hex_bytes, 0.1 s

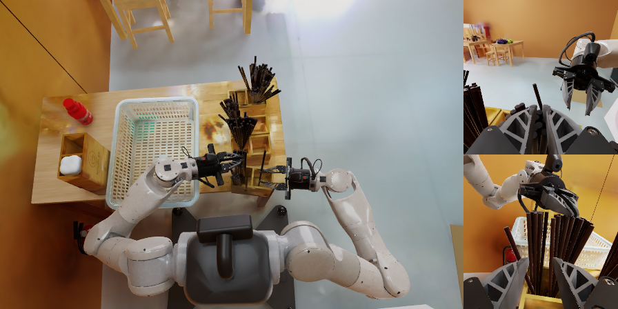R 104 966 259, -98 18 10, 7 -17 98, 32. L 14 914 311, 94 24 25, 26 0 -97, 8. Camera 1210, -1 94 34, 100 1 0

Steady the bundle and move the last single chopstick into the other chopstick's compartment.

8067C182C81A80779C9C88078007FE800800800E94
